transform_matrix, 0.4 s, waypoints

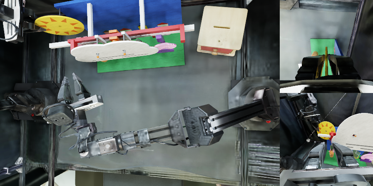R 72 132 337, 95 31 -6, 31 -95 0, 24. L 247 258 310, 1 -12 -99, 100 7 0, 4. Camera 1 -209 875, 5 23 -97, 1 -97 -23
right matrix: 0.053 0.315 0.948 0.072 0.022 -0.949 0.314 0.132 0.998 0.004 -0.057 0.337; gripper: 0.024
left matrix: -0.065 0.998 0.008 0.247 0.991 0.066 -0.119 0.258 -0.120 0.000 -0.993 0.310; gripper: 0.004

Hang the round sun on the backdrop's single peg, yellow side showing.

right matrix: 0.054 0.314 0.948 0.072 0.023 -0.949 0.314 0.132 0.998 0.005 -0.058 0.337
left matrix: -0.071 0.997 0.007 0.263 0.990 0.071 -0.123 0.259 -0.123 -0.001 -0.992 0.311; gripper: 0.000
